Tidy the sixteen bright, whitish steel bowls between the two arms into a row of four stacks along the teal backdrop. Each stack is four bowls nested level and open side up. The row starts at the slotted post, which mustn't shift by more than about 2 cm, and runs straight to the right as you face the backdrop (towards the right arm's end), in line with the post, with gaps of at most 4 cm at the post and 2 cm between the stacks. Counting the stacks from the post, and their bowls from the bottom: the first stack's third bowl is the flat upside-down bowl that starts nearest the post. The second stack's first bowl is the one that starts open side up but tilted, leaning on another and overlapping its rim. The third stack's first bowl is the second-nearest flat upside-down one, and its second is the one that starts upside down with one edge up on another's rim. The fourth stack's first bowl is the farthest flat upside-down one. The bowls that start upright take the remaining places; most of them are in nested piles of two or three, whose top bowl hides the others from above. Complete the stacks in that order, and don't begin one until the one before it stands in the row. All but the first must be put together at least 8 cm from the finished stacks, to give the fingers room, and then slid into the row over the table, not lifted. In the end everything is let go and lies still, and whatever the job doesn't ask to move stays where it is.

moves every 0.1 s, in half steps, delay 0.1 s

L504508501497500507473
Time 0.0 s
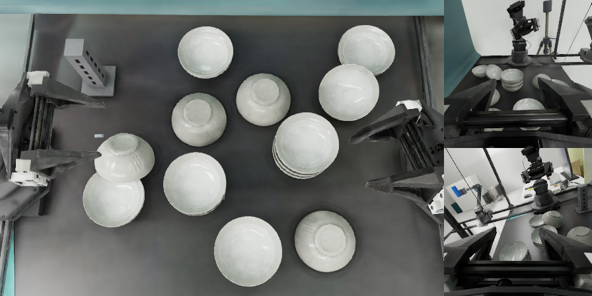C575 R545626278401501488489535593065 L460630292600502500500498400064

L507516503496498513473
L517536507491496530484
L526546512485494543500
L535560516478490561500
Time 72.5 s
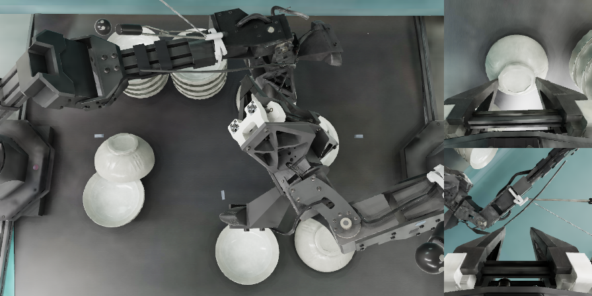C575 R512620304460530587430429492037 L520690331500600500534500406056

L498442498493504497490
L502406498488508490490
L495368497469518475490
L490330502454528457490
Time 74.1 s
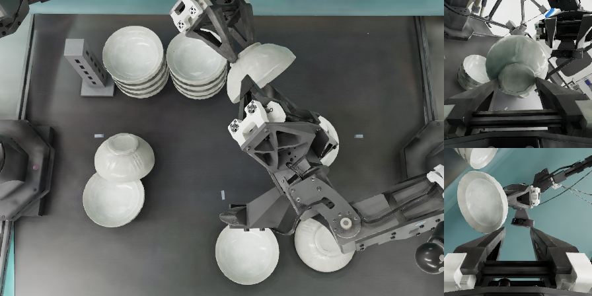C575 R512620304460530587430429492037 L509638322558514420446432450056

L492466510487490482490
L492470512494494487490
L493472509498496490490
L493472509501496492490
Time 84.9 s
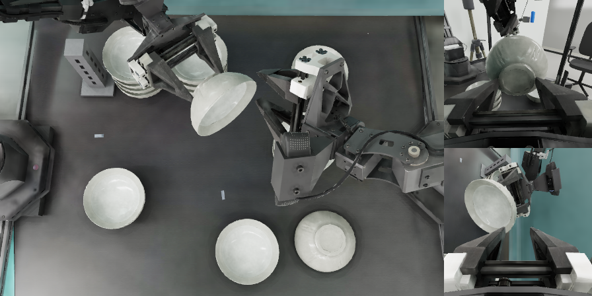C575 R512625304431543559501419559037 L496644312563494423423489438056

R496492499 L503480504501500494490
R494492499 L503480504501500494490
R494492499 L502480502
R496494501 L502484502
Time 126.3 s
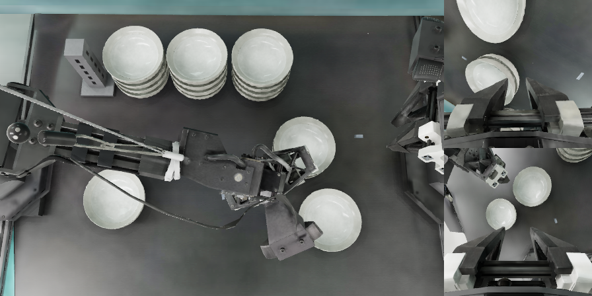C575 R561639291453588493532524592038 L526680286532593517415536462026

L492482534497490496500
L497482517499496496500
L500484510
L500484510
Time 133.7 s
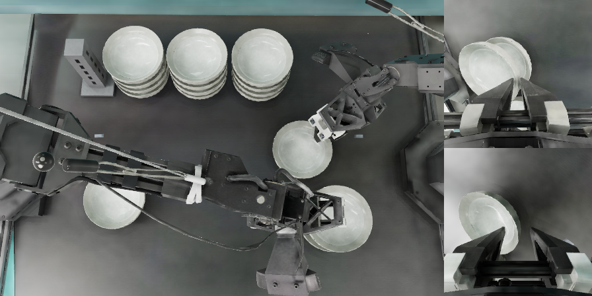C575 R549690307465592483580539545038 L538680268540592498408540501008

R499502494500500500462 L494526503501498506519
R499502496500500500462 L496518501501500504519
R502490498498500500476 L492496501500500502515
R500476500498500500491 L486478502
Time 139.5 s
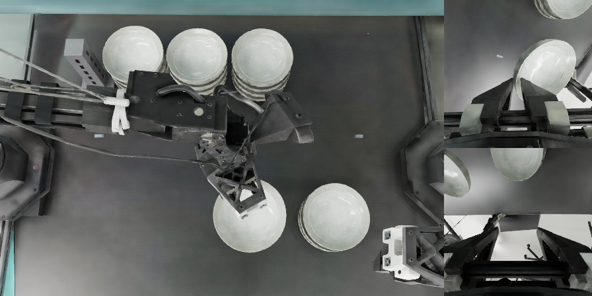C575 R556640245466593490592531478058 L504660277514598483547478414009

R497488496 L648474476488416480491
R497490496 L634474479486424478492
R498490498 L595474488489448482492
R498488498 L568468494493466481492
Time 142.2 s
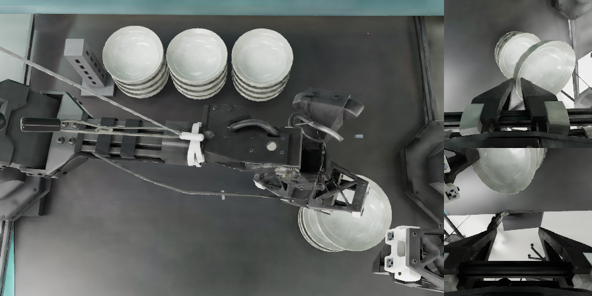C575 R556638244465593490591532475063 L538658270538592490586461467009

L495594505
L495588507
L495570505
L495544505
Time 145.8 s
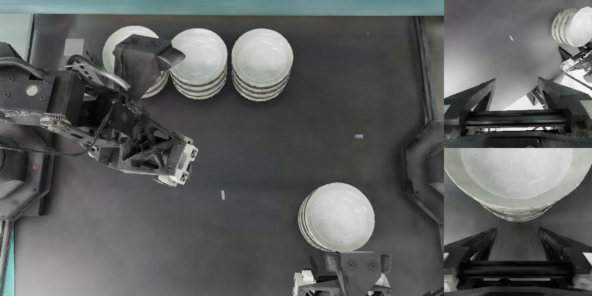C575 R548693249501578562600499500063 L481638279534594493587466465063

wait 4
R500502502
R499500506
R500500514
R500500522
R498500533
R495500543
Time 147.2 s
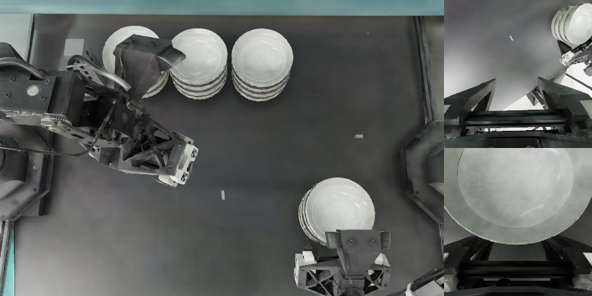C575 R549693258500579562600500501063 L481638279534594493587466465063

R499502551
R496502549
R499502553
R497502551
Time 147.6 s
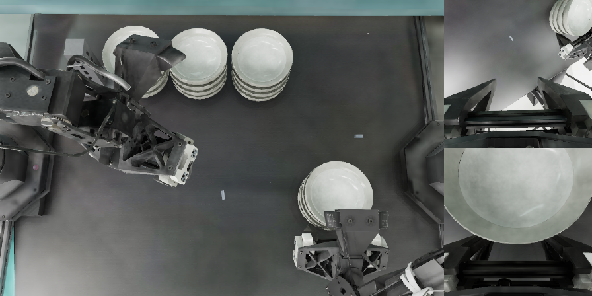C575 R549693265500579562600500501063 L481638279534594493587466465063

R497502551
R499502551
R499504551
R499504551
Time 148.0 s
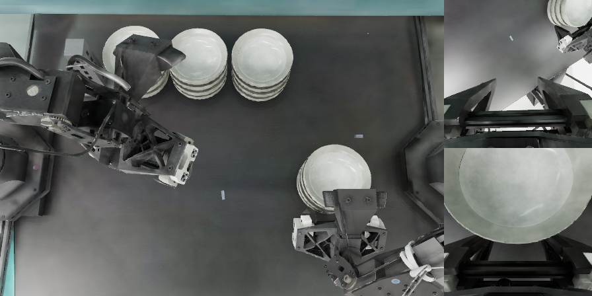C575 R548693272500579562600500501063 L481638279534594493587466465063

R499504551
R499504553
R499502553
R499504551
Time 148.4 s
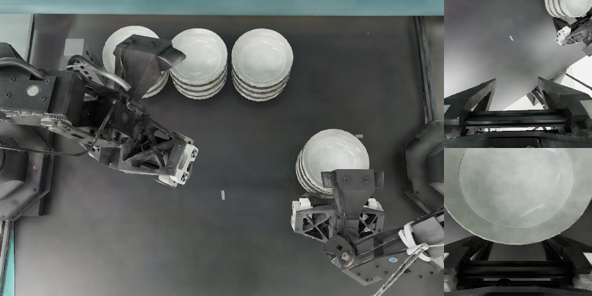C575 R548693280500579561600500501063 L481638279534594493587466465063

R499504551
R501504551
R501504551
R501504551
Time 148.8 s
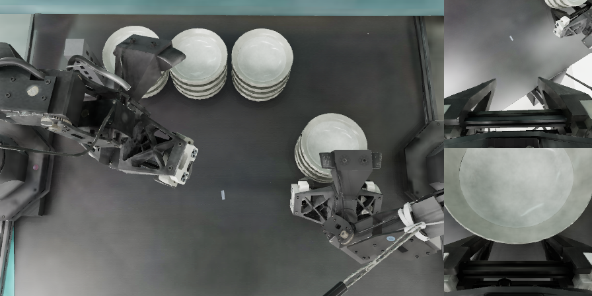C575 R548693288500579561600500500064 L481638279534594493587466465063

R503504552
R501504553
R501504553
R501504553
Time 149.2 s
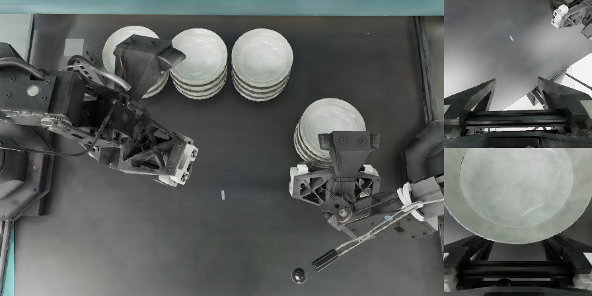C575 R548693295500579561600500500064 L481638279534594493587466465063

R503504550
R503504550502502500500
R503504550
R503506550
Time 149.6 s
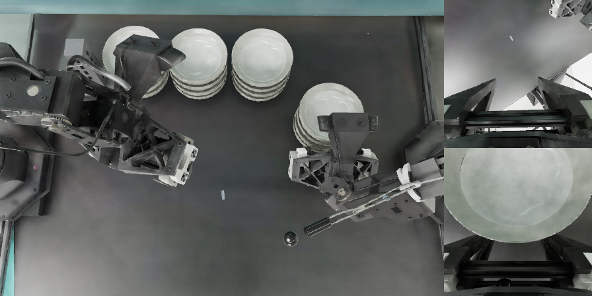C575 R548692303499579562600501500064 L481638279534594493587466465063

R503506552
R503506552
R505506550
R505504550
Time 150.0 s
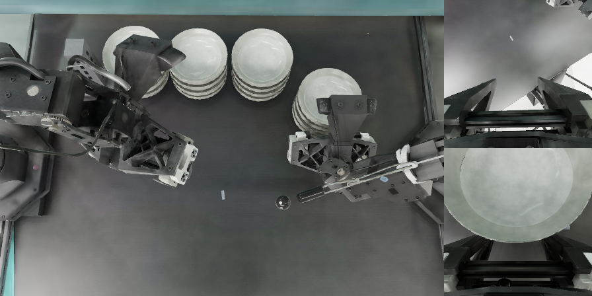C575 R548693310499579562600501500064 L481638279534594493587466465063

R505504550
R503504550
R503506550
R505506550
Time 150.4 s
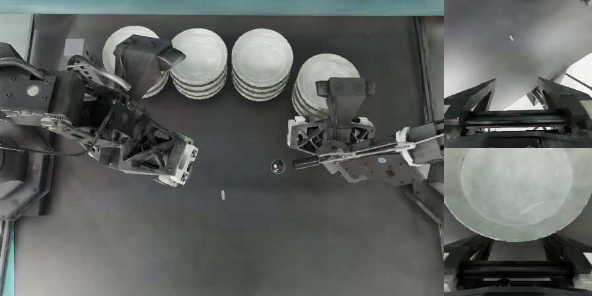C575 R548692318499578562600501500064 L481638279534594493587466465063

R505506550
R505506550
R504506546
R503504542
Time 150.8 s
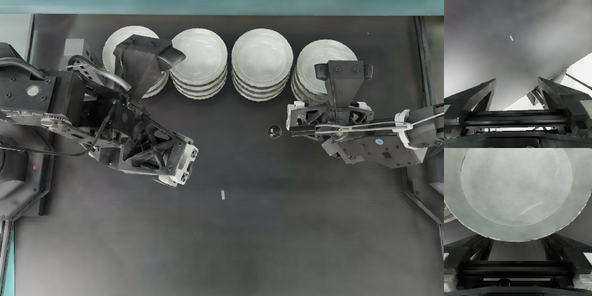C575 R548692325499578562600501500064 L481638279534594493587466465063

R503506532
R502506524
R500506514
R500506510
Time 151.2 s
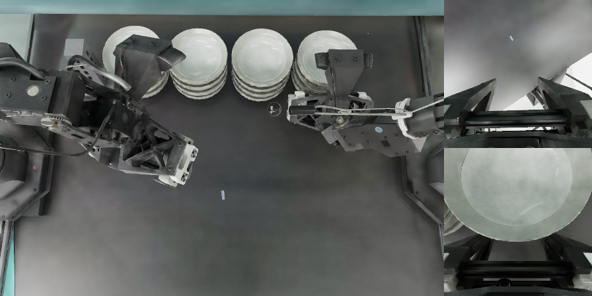C575 R548692329499578562600501500064 L481638279534594493587466465063

R501508508
R499506508
R501506508
R499506506
R499494496
R500480486502500498500
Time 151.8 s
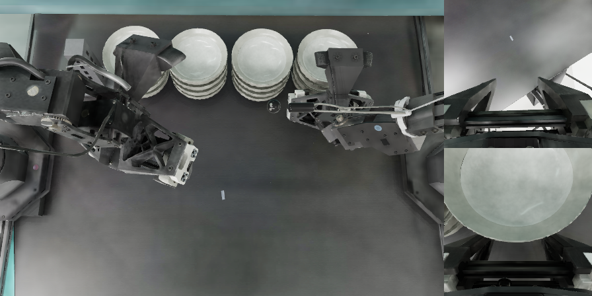C575 R549693330500578562600500500064 L481638279534594493587466465063

R504444465501498506500
R505412446502496512500
R519390444499492529500
R534384451499490539500
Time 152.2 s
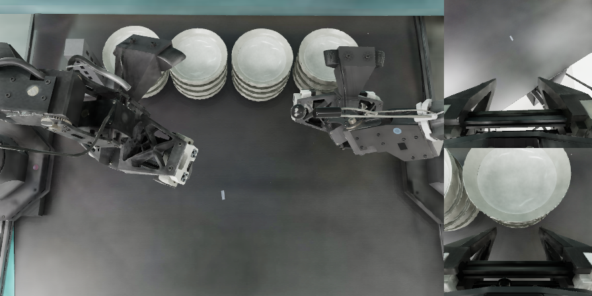C575 R549682325496578563600505500064 L481638279534594493587466465063

R539396465497490543500
R538414471497490541500
R527444479497492529500
R518466485499494520500
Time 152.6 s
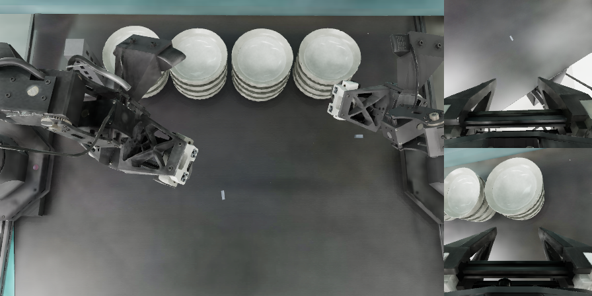C575 R555663320473574561595531504064 L481638279534594493587466465063

R506488489499494508500
R501500492
R499506492
R499510492
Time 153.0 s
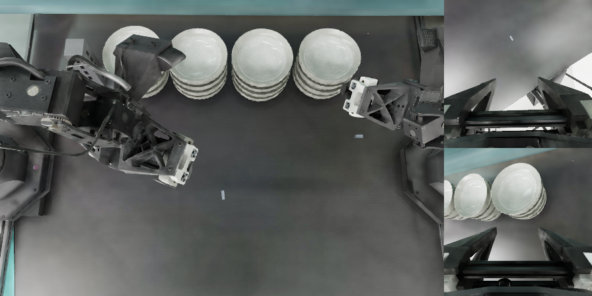C575 R557659319467572561592538505064 L481638279534594493587466465063

R499508492
R499508494
R497504494
R497506496
R498504498
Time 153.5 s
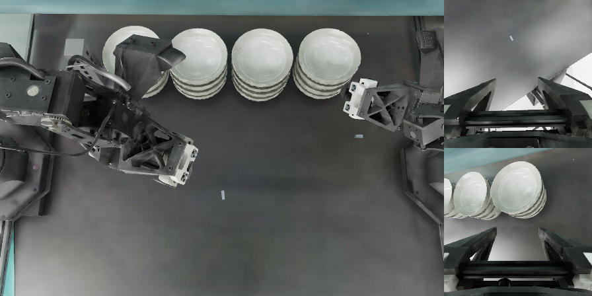C575 R557660319467572560592538506064 L481638279534594493587466465063

hold
hold
hold
hold
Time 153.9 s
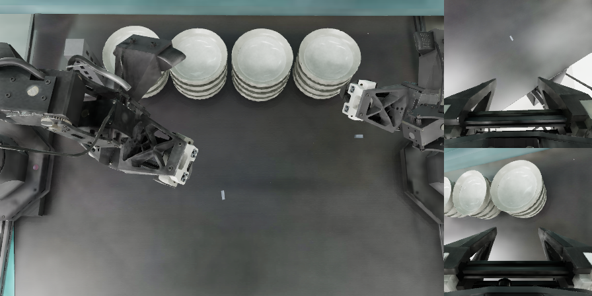C575 R557660319467573560593537506064 L481638279534594493587466465063

hold
hold
hold
hold
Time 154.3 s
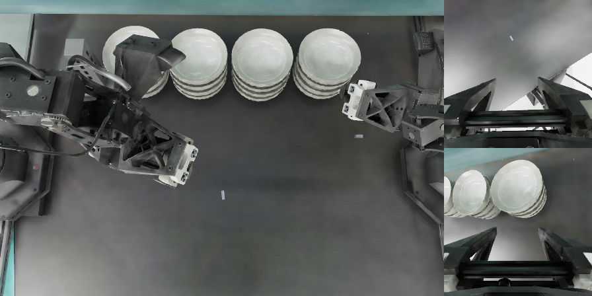C575 R557660319467573560593537507064 L481638279534594493587466465063

hold
hold
hold
hold
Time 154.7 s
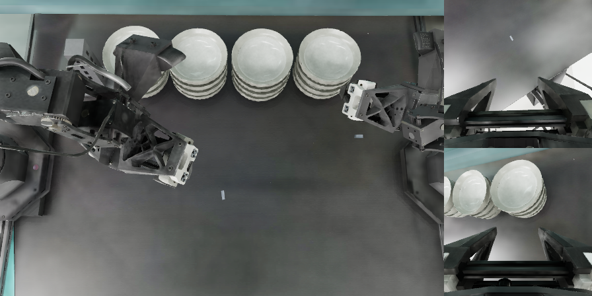C575 R557660319467573560593537507064 L481638279534594493587466465063

hold
hold
hold
hold
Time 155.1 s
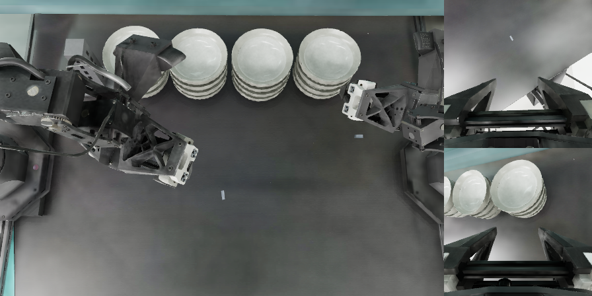C575 R557660319467573560593537507064 L481638279534594493587466465063

done
